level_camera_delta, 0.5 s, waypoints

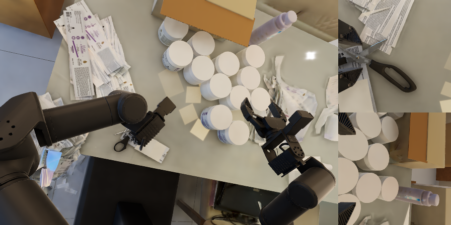R 542 655 112, 8 59 80, 100 1 -10, 108. L 129 841 5, 0 100 0, 70 0 -72, 43. Camera 866, 30 95 8, 95 -30 0

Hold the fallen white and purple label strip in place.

L500514499500500500499
